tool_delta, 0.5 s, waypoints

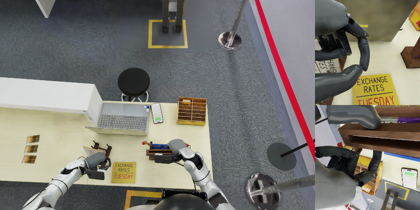R 62 1172 322, -22 97 -1, -1 1 100, 28, tips 68 94 117, 67 124 144, 46 91 76, 21 106 83, 1 113 79. L -276 1178 238, 58 78 -24, -46 7 -88, 0, tips 58 -117 75, 55 -127 120, 32 -104 59, 13 -114 66, -8 -116 61. Camera 1385, 0 88 47, 100 0 0

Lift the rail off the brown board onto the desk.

R520420651496500495472t500500501i500500500 L500500500t500500501i500501500
